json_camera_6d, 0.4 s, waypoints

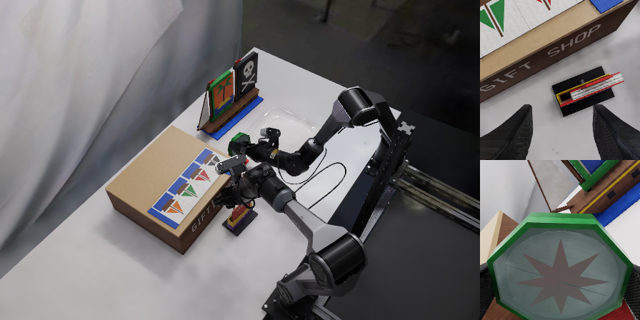R 4 -45 1373, -78 -27 57, 57 7 82, 92. L -14 101 1132, -25 26 93, 88 -33 33, 47. Camera 1158, 0 -61 -79
{"right": {"position": [0.004, -0.045, 1.373], "rotation": [0.261, -0.960, -0.105, 0.575, 0.067, 0.816], "gripper": 0.092}, "left": {"position": [-0.014, 0.101, 1.132], "rotation": [-0.396, -0.907, 0.142, 0.883, -0.334, 0.329], "gripper": 0.047}}

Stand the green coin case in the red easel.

{"right": {"position": [0.000, -0.058, 1.372], "rotation": [0.313, -0.937, -0.159, 0.549, 0.042, 0.835], "gripper": 0.078}, "left": {"position": [-0.013, 0.102, 1.131], "rotation": [-0.395, -0.908, 0.142, 0.883, -0.333, 0.330], "gripper": 0.047}}
